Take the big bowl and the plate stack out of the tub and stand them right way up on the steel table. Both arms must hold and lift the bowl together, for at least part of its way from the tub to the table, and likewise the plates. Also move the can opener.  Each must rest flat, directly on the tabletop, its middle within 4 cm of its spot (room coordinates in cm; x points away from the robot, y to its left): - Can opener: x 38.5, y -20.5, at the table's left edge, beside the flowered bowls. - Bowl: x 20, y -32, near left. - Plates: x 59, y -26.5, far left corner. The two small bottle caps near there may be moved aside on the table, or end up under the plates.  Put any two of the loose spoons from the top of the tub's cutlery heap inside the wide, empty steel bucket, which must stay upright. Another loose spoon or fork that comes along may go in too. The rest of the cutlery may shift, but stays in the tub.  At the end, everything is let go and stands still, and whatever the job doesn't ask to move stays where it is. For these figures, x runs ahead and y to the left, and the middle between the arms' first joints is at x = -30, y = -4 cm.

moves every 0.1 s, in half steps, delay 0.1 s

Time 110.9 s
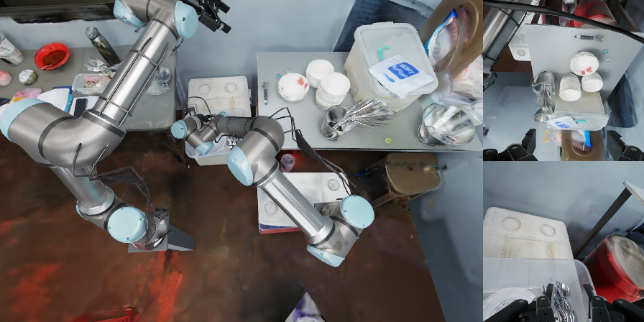C568 R448791438532566569593465491040 L488640430576564503495501600087

R304628445541466539500
R325626427541468539500
R349618413539470538500
R376610404537472536500
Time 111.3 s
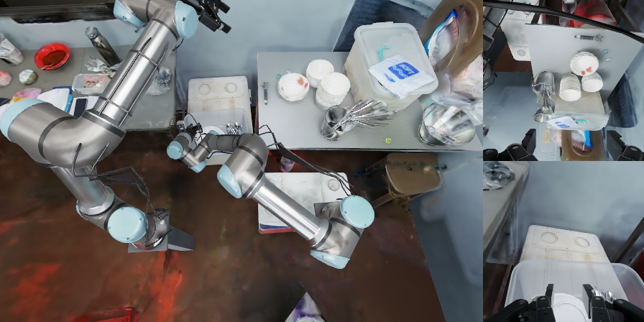C568 R425807431511556582598481500040 L488640430576564503495501600087

R402598402534476535500
R424586404530478531500
R444572412525482526500
R461556426520486521500
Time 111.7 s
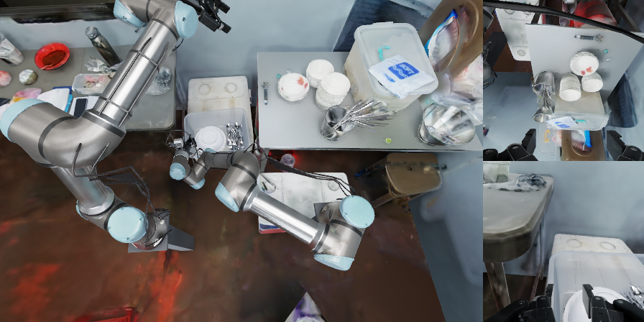C568 R414817421497546589599492507040 L488640430576564503495501600087

R476538445513490516500
R486524466508494511500
R493512481505496507500
R494504491
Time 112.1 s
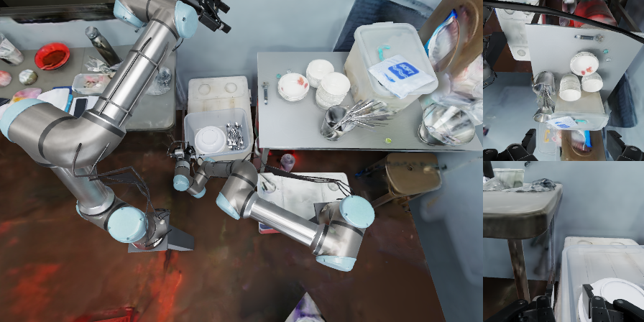C568 R411823414490539591599499512040 L488640430576564503495501600087

R495500497
R496498499
hold
hold
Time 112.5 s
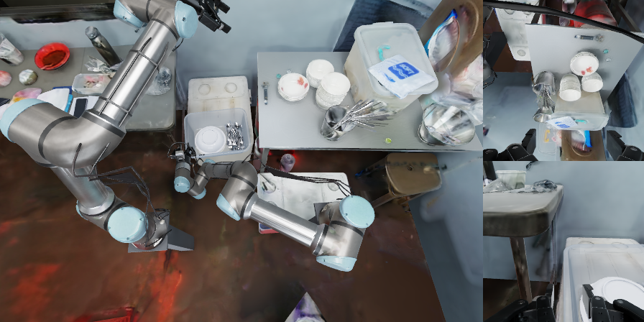C568 R410824413489538592599500512040 L488640430576564503495501600087

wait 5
R501510504
R501518508
R501520508
R504524510
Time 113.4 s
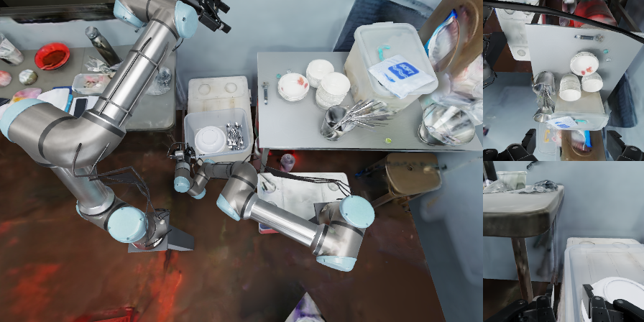C568 R410824413488538592599500513040 L488640430576564503495501600087

R504524511
R504524511
R502524512
R502524512
